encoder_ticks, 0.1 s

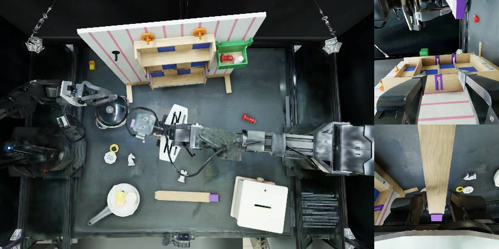R joints -6 16 -9 -6 54 13, 64 63 189, 12 46 -88, -96 27 0, 33. L joints 79 -9 62 -93 86 -127, 170 215 210, -12 -99 -1, 2 1 -100, 40. Camera 15 -2 855, 11 -1 -99, 0 -100 1
1984,2234,1945,1982,2662,2195,33,2951,1945,2751,990,3025,607,40

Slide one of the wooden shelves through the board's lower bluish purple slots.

1943,2258,1875,1997,2700,2169,0,2951,1945,2751,990,3025,607,40
